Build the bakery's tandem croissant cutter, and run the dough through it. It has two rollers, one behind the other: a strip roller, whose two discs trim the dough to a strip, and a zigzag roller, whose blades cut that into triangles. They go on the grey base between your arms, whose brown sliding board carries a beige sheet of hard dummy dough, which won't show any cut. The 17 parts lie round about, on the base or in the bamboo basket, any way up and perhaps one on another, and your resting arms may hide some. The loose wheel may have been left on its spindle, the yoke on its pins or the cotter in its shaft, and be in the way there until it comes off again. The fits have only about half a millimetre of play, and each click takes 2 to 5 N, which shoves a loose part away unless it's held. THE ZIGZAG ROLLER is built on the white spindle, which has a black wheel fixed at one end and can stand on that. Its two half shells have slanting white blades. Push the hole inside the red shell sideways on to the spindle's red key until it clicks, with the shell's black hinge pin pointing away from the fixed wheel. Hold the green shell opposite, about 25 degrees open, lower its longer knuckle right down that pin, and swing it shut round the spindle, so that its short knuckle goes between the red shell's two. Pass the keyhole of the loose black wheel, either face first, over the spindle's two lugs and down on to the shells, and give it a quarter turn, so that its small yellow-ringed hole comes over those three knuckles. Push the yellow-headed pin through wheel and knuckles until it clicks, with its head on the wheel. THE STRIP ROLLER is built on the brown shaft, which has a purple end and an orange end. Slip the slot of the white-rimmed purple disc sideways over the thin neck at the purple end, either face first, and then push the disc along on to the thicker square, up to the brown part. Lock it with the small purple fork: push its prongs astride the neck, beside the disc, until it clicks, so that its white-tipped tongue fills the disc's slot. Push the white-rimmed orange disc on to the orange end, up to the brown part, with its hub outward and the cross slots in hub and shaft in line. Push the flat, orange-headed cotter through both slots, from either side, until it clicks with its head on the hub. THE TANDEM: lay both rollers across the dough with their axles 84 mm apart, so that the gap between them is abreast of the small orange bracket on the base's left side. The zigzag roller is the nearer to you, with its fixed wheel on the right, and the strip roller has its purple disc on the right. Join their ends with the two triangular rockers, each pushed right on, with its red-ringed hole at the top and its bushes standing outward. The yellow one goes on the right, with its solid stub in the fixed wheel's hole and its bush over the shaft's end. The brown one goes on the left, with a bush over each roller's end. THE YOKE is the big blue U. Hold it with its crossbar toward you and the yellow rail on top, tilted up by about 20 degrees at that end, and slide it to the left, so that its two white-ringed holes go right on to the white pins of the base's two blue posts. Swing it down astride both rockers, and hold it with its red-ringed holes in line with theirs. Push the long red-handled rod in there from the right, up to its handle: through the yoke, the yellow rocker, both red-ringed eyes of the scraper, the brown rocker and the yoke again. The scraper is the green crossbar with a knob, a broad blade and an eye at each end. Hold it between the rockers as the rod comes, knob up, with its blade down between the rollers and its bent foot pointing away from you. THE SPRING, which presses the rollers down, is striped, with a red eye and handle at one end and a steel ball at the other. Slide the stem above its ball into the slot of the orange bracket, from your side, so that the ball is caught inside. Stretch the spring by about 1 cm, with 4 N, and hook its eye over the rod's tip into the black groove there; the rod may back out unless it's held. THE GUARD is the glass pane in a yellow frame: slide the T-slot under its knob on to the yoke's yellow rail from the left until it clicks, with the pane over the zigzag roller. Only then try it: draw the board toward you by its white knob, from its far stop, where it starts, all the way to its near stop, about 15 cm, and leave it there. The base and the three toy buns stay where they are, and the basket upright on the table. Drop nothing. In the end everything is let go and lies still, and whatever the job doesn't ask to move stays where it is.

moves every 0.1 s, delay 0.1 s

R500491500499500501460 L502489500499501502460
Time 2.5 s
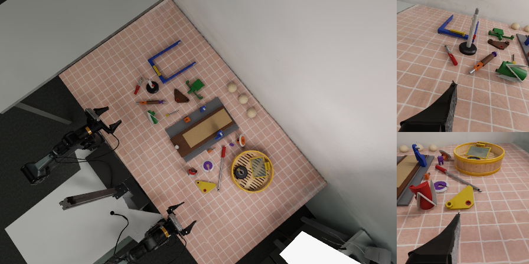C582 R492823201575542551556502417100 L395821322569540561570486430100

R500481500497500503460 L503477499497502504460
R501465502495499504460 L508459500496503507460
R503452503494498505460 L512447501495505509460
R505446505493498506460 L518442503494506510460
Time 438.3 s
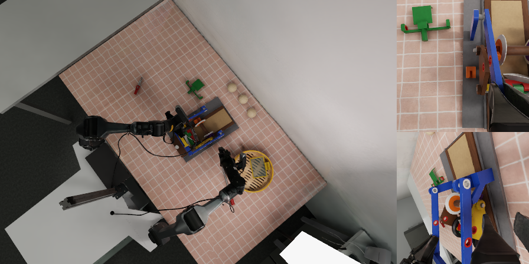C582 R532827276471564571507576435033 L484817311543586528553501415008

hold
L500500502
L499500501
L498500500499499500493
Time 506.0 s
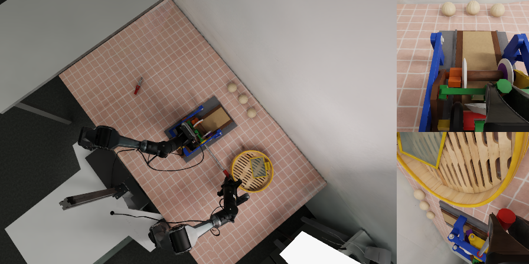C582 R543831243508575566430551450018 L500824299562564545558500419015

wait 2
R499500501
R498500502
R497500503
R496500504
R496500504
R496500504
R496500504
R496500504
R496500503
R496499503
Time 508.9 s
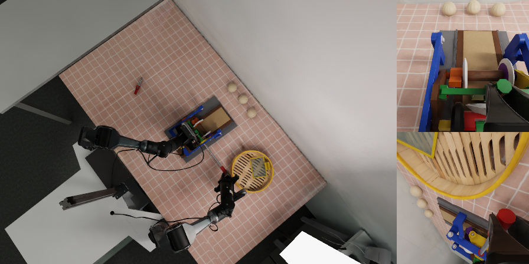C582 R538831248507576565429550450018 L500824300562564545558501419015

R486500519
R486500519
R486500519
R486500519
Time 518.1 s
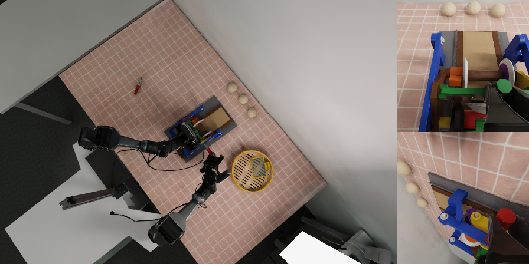C582 R521831271509576564428549451018 L500824300562564545558501419015

R498499504
R498499504
R498499504
R498499504
R498499504
R498499504
R498499503
R498499503
R498499503
R498499504
R498499503
R500499501
R502500498500500500490
R503500497
R503500497 L499500500
R503500497 L498500499
R503500497 L498500499
R503500497 L498500499
R503500497 L498500499
R503500497 L498500499
R503500497
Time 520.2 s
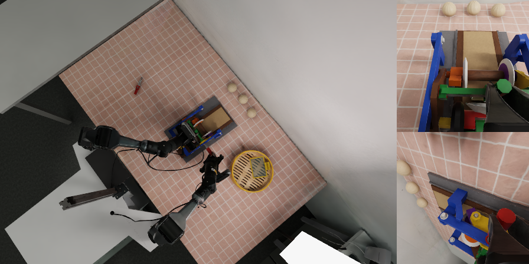C582 R521831271509577564428549451018 L500824300562564545558500419015

R503500497
R502500498
hold
hold
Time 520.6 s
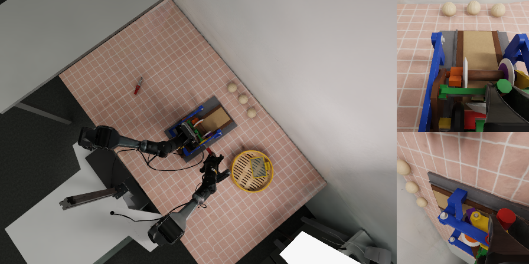C582 R521831271508576564428549450018 L500824300562564545558501419015

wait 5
R500500500
R499500502
R499500503
R498500504
R497500505
R496500506
R498500505
R497500505
R497500505
R497500505
R497500505
R497500505
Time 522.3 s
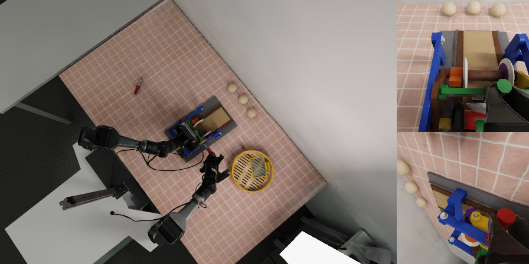C582 R521831271508577564428549450018 L500824300562564545558501419015

R497500505
R497501504
R498500503
R498500502
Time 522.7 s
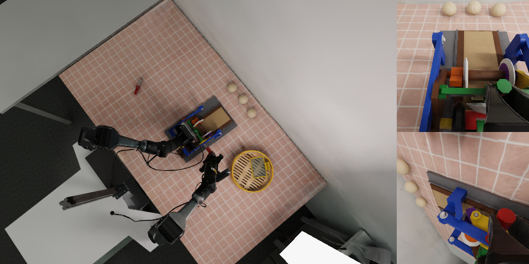C582 R521831272508577564428549450018 L499824300562564545558501419015

R499501502
R499501501
hold
hold
hold
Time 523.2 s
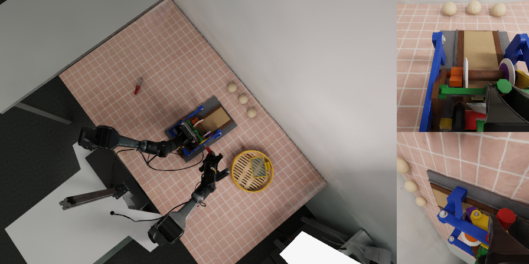C582 R520831272508577564429549450018 L499824300562564545558501419015

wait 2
L501500500500500500518
L500500500500500500518
L500499500500500500513
L501499505
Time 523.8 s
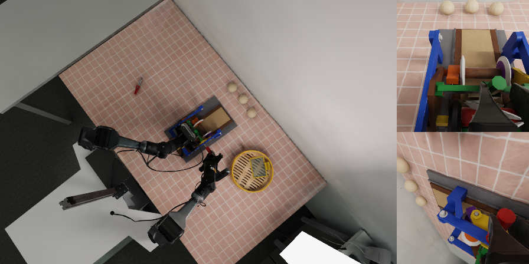C582 R520831272508576564429549450018 L499825298563564544558500418031

L501499507
L501499507
L501499505
L501499504
L501499502
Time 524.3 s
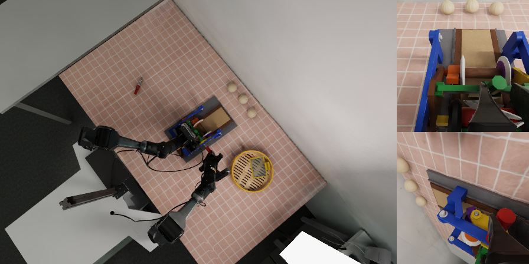C582 R520831272508576564429549450018 L499825298562564544558500418031

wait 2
R498500502
R497501504
R496501506
R494501508
R493501509
R493502510
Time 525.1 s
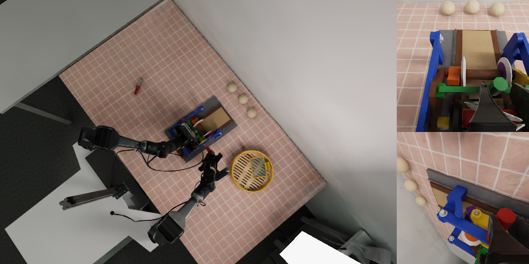C582 R520831273508576564429549450018 L499824299562564544558500418031

R493501510
R493501509
R493502509
R494502508
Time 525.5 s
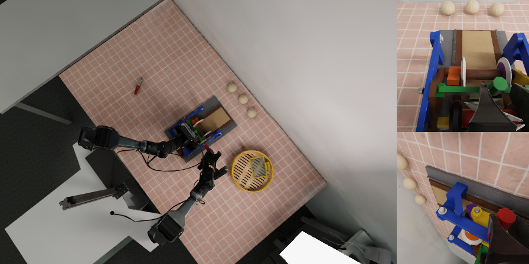C582 R518831275508576564429550450018 L500824299562564544558500418031

R495501506
R496502505
R496502504
R497502504
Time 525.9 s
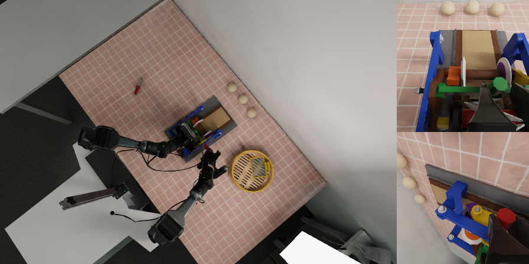C582 R518831276509576564429550450018 L500824299562564544558500418031

R497501504
R497501503
R498501502
R498501501
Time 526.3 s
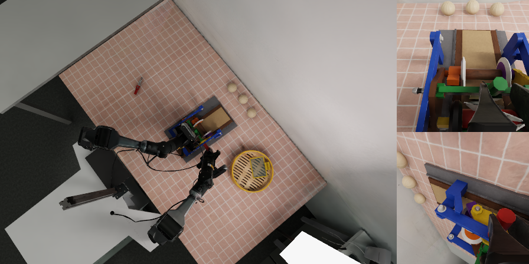C582 R517831276508576564429549450018 L500824299562564544558500418031

R498501501
R499501502
R499501502
R498501501
R498501501
R499501502
R499501501
R498501501
R499500500
R501499499
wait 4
L493493495
L486486490
L479480489495503500500
L473476487491505501500
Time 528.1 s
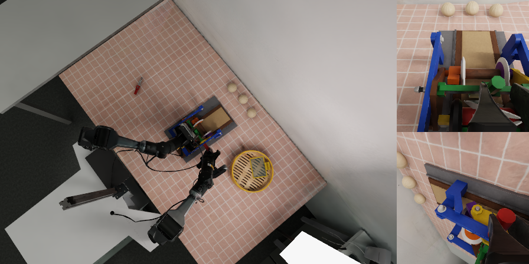C582 R517831276508577564428549450018 L498822298563564544557500418031

L475478490486509500500
L479481493482512499500
L481487498480513496500
L481491501480512493500
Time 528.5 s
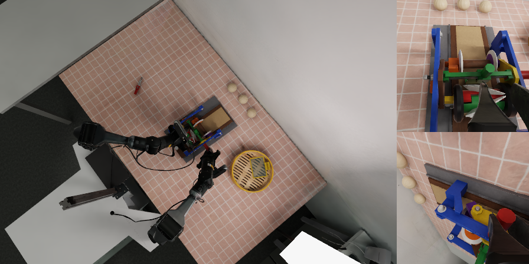C582 R517831276508577564428549450018 L491815296566569528550488414031

L480497511482508489500
L479501520484504486500
L479505528489498487500
L480507533494493489500
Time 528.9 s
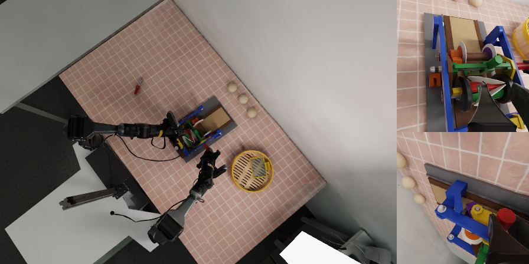C582 R517831276508577564428549450018 L483815301574567509541467415031

L480508534497490490500
L486503522499494493500
L485504522500493495500
L482506526501491496500
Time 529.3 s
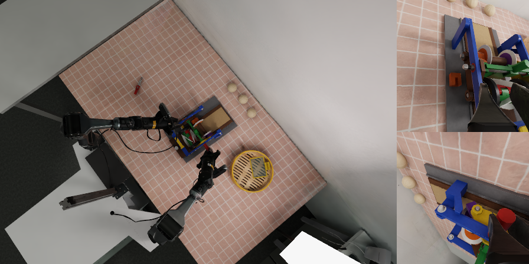C582 R517831276508577564428549450018 L477819311577562513545461420031

L478510531502489496500
L484506524502491497500
L482506524502490498500
L478507527503489498500
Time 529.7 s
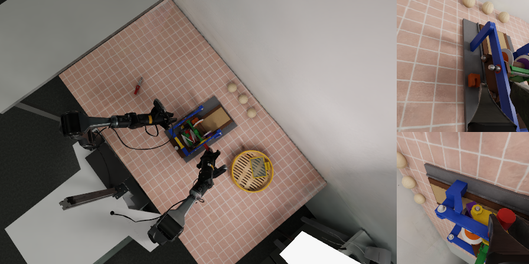C582 R517831276508577564428549450018 L472823319577560521552461424031

L473511531505488499500
L479508523503490499500
L478507522504490500500
L473508525504489501500
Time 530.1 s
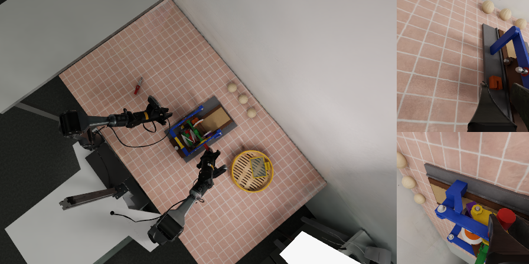C582 R517831276508577564428549450018 L465827327574560531559464428031

L468511529505488502500
L475508522504490501500
L474507521504490502500
L470508522505489503500
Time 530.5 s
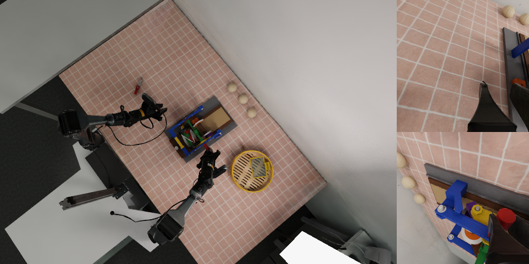C582 R517831276508577564428549450018 L457831334568561541567469433031

L464511525506488505500
L472507519504490503500
L471507518504490504500
L466508519505490505500
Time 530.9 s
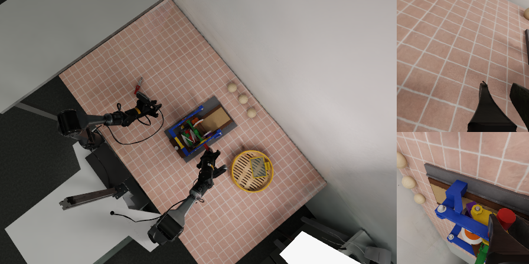C582 R517831276508577564428549450018 L449834340561562550575475439031

L459510521506488507500
L469507516504490504500
L468506515504490505500
L463507516505490506500
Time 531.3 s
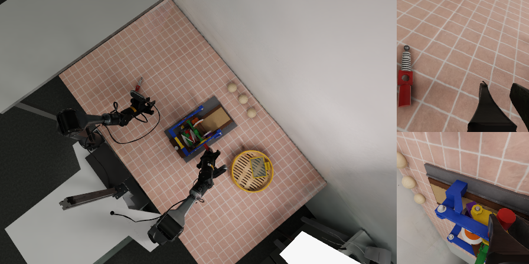C582 R517831276508577564428549450018 L439838345551563558582483446031

L456509517506489509500
L466506513504491506500
L468504510504491506500
L468503509503491506500
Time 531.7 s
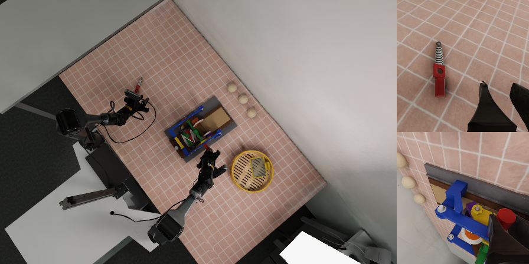C582 R517831276508577564428549450018 L429840350541564565588492453031

L467503509504492506500
L469504508503492506500
L475502506503494504500
L480501505503495504500
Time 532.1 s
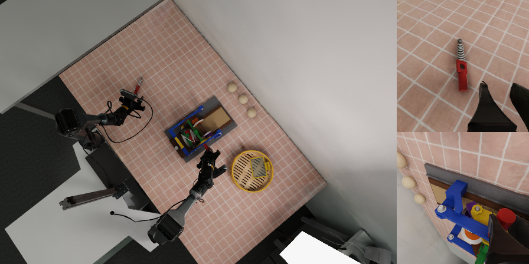C582 R517831276508577564428549450018 L421842352532565569591499459031

L481501504502495503500
L482501503502495503500
L482501502501496503500
L483501502501496503500
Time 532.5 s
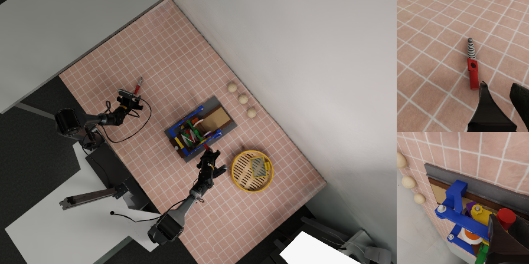C582 R517831276508577564428549450018 L418842353528565571592502461031

L483501502502496503500
L485501502502496502500
L488500501501497502500
L490500501
